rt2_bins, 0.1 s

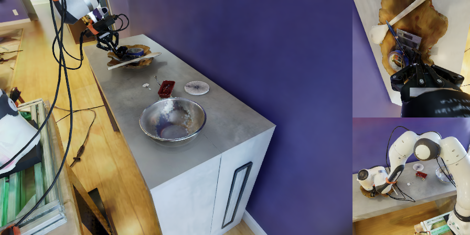R 447 495 64, 33 -8 -94, -92 20 -34, 6. Camera 199 -530 439, 38 67 -64, 84 -53 -6

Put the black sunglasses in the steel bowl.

0 128 127 131 128 128 128 254
